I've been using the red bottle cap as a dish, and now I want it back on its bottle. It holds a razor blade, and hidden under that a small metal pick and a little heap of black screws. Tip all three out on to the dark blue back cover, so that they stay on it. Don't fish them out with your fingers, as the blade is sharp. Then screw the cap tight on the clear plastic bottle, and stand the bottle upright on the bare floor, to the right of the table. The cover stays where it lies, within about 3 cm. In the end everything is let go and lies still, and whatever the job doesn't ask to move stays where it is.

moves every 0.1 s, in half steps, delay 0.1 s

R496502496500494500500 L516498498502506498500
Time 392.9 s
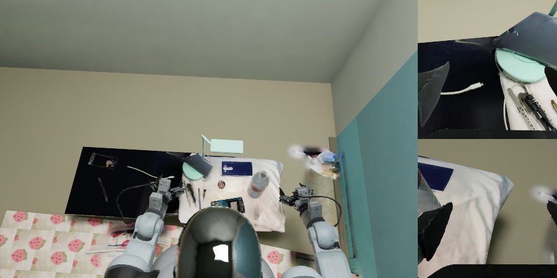C564 R590812348483557580598500521092e604746199 L457813357517556581598500479093e424761207

R493506493502488502500 L532498495504510498500
R491512487504482502493 L553498488506518495500
R488518481502476502493 L571498485507524493500e453488513
R490518481502478502495 L563498485505522493500e454490517
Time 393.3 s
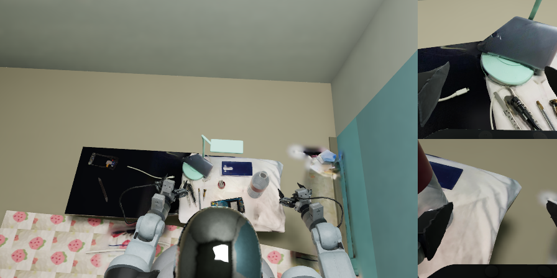C564 R587813347474555580595501531090e607744200 L465811356526553581595498470093e422760208

R492518483502478502493 L563500487506522495500
R486520481502474504494 L571496489507524493500
R490518483502476502495 L571498487507524493500
R492518483504476502493 L569498487507524493500
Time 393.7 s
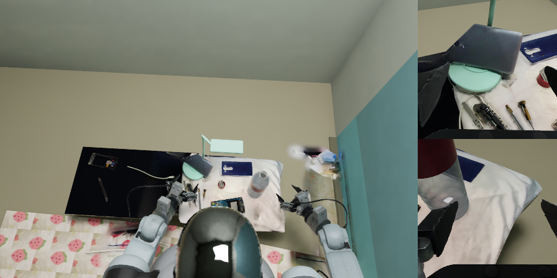C564 R584815343459552575588502547082e612741203 L479810354542547578589496455093e415759211

R486518481504474504494 L571498487507526493500
R490520483502476502500 L567498487508524495500
R490518485502476502493 L567498487508524495500
R488516485504474504494 L573496486507526493500
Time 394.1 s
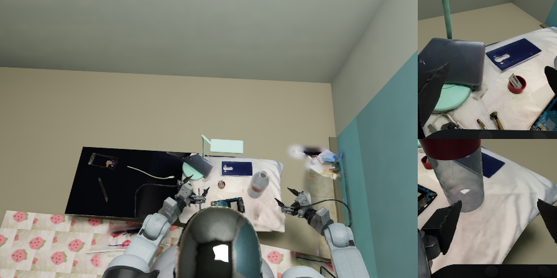C564 R580818339444548568578502563075e616740207 L494809351557540572580495440093e413760216

R490516485504476504500 L569498489507524493500
R492518485502476502493 L567498487507524493500
R490518483504474502494 L571498485507526493500
R490516485504476502500 L567498487508524495500
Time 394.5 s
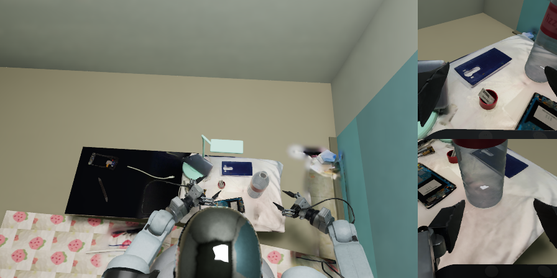C564 R577821336431544557565502576068e618742214 L508807348571533562567494426093e413762223

R490518485502478502494 L567500489508524495500
R491514487502478502495 L573498486509524493500
R493512491504480504500 L571498489507524493500
R495510494502488502500 L563500487505522493500
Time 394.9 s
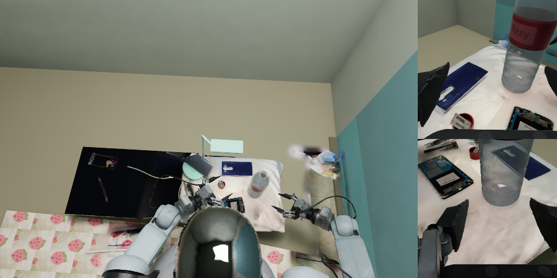C564 R574823332422542546551501586062e618744221 L523806346582526551553496415093e415766231

R498508498 L550498493506518495500
R496504496500496500500 L541502492504514496500
R496502496 L533500492504510498500
L527500493504508498500
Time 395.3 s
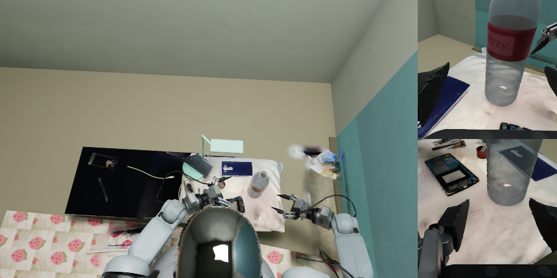C564 R573824332419541543547500588061e618745224 L532806344588521541543498410093e418768238

R498502500500498502500 L522498496502508498500
L518500498502506498500
L516500498502506498500
L517500494502506498500
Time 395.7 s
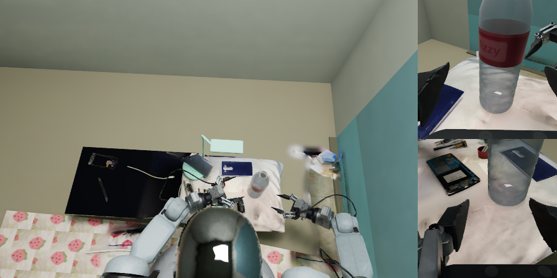C564 R573824332419540542546501589061e618746225 L536805343591519538538499408093e419769241

L516500496502506500500
L518500496502506500500
L512500499
L506500497
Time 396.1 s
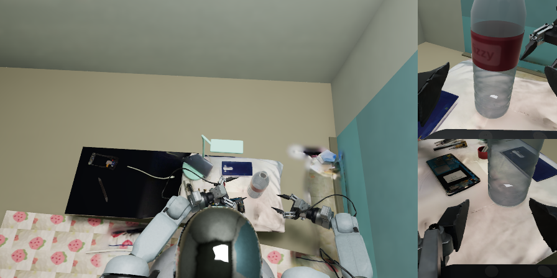C564 R573824332419540542546501589061e618746225 L539805343592518534535500406093e420769243

hold
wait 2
L514500503
L525500505
L539502512
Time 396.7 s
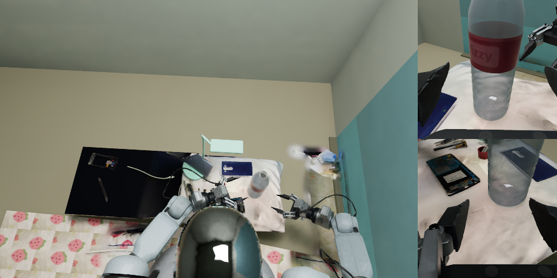C564 R573824332419540542546501589061e618746225 L541805343592518534535500406093e422770244

L548506517
L556508520
L550510519e522506542
L531510513e504500536
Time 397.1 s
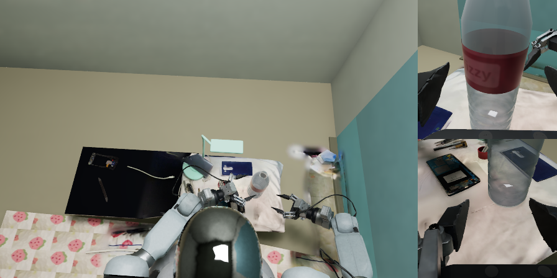C564 R573824332419540542546501589061e618746225 L551806346592518534535500406093e428772249

L525510509
L523510512
L525506511
L521506510e499498528
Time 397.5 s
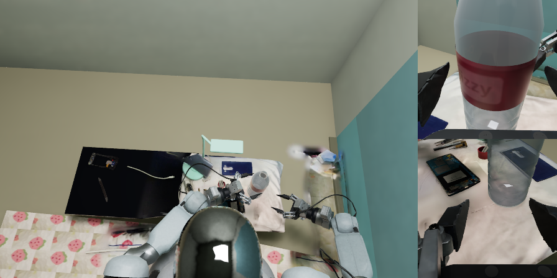C564 R573824332419540542546501589061e618746225 L557807348592518534534500406093e431772254

L517506506e493496529
L513506505
L511506505
L513502507
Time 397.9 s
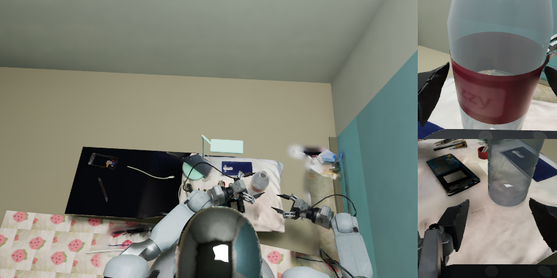C564 R573824332419540542546501589061e618746225 L560808349592518534534500406093e431772258

L515502507e497496524
L509502505e489494527
L500504502500500500460
L498504500500500500460
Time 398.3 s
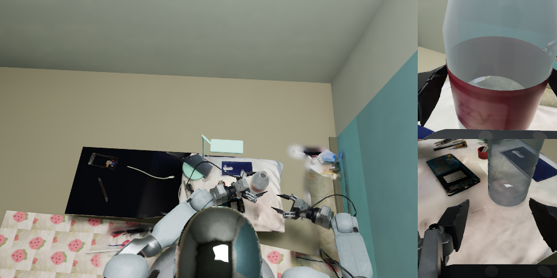C564 R573824332419540542546501589061e618746225 L562808350592518534535500406089e431771262

L498504502500500500460
L498502502500500500460
L498502502500500500460
L498502500500500500460
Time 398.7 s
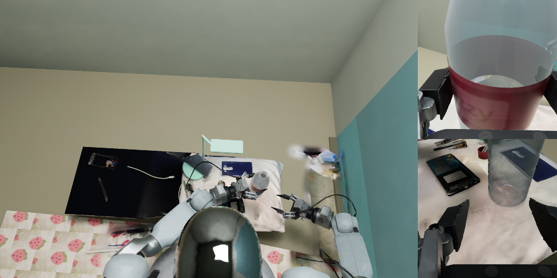C564 R573824332419540542546501589061e618746225 L562808350592518534535500406073e431771262

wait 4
L498488500
L498474500
L490450499
L477434496500496500490
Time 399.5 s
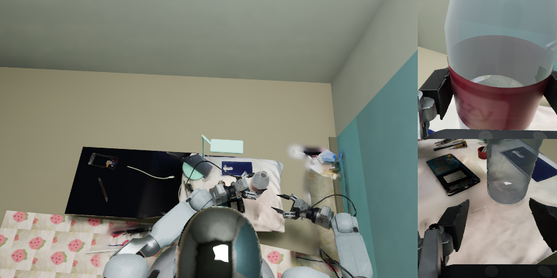C564 R573824332419540542546501589061e618746225 L562806350592518533534500406073e429771261

R492502503 L453448493500494500490e444486482
R486504505 L438466486502494498490e437484472
R485504506 L444486486
R469506513502498500500 L446488486500494498490
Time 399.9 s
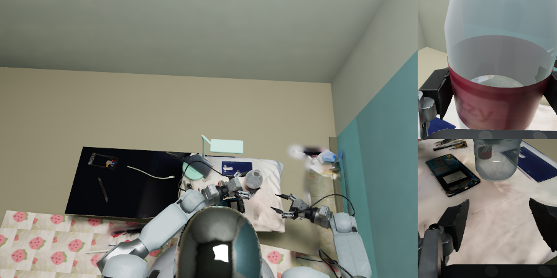C564 R572825332419540542546501589061e617747225 L552799348591519537537500407073e419768257

R454510521 L436488487502492498490
R444508524500498504500 L430496485500492500490
R440510524500496504500 L430494485500492500490
R439514529 L430490487502492498490
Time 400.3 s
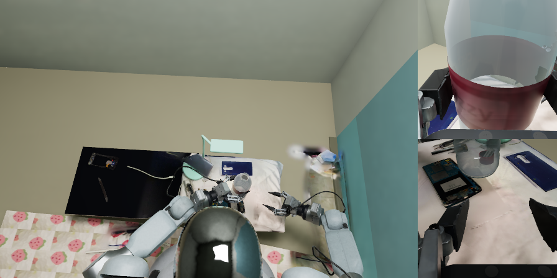C564 R563827336418539541545500589061e614750228 L539798345589519541542499409073e410765250

R437514529502498502500 L432492485502494498490
R434514527 L430494485500494500490
R434514527500498502500 L428494487500492500490
R436514527500498504500 L432494487500492500490
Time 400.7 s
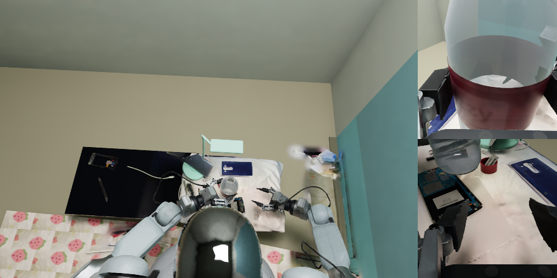C564 R550830341417538540543500590061e608756232 L525798342587518545546499411073e400759243

R437514531502498504500 L432494485500492500490
R437516529 L430494485502492500490
R436514527500498502500 L432494485502494500490
R444514524 L447496489
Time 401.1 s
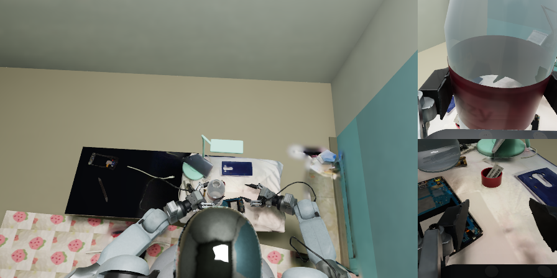C564 R537833347415536539542500591061e602761238 L511797338585518550550500414073e392752236

R456512521500498502500 L461496494500496500490e486482477
R465510516 L473496495e492488479
R473508513 L479496494
R477506510 L482494498502498500490
